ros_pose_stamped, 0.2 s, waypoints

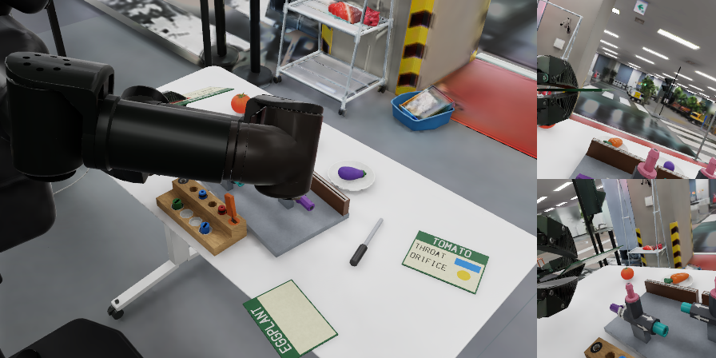R 346 5 250, 74 56 -39, -43 -6 -90, 26. L 443 153 202, 98 -18 -3, -10 -37 -92, 3. Camera -183 -805 890, 53 56 -64, 73 -69 1
right_pose: {position: {x: 0.3456, y: 0.0051, z: 0.2496}, orientation: {x: -0.701, y: 0.450, z: -0.191, w: 0.519}}
right_gripper: {position: 0.0262}
left_pose: {position: {x: 0.4429, y: 0.1535, z: 0.2024}, orientation: {x: -0.559, y: 0.452, z: -0.609, w: 0.335}}
left_gripper: {position: 0.0031}

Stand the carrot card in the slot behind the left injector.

right_pose: {position: {x: 0.3582, y: 0.0317, z: 0.2551}, orientation: {x: -0.741, y: 0.367, z: -0.206, w: 0.524}}
right_gripper: {position: 0.0256}
left_pose: {position: {x: 0.4429, y: 0.1535, z: 0.2023}, orientation: {x: -0.559, y: 0.451, z: -0.610, w: 0.335}}
left_gripper: {position: 0.0000}
